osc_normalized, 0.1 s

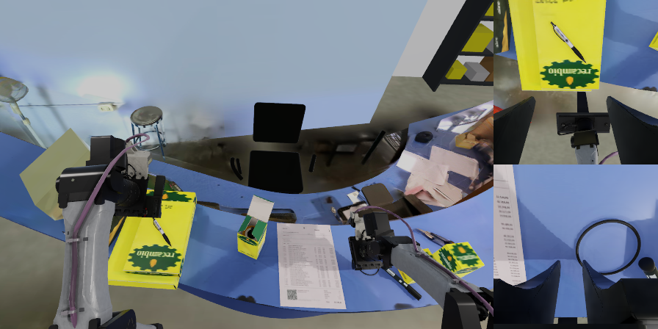R 268 -295 24, 32 2 -95, 11 -99 1, 26. L 272 350 303, 47 0 -88, 0 -100 -1, 87. Camera -63 73 885, 66 2 -75, 4 -100 1

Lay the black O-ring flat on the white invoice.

[0.009, -0.001, -0.011, 0.000, 0.000, 0.000, 0.41, 0.000, 0.000, 0.000, 0.000, 0.000, 0.000, -1.00]
